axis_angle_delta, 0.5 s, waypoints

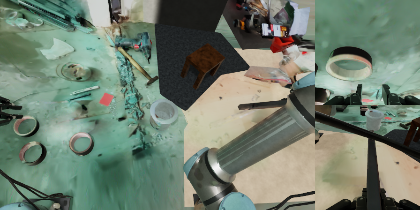R 406 -650 149, -6 70 -71, 100 9 0, 23. L 414 470 25, 23 -73 -64, 95 30 1, 38. Camera 11 5 866, 46 -12 -88, -5 -99 11

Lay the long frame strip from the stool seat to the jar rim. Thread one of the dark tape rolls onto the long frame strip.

right position: 0.0 0.0 0.0; gripper: 0.0
left position: -0.2 0.6 -0.3; rotation: -0.64 -0.68 -0.36 1.2
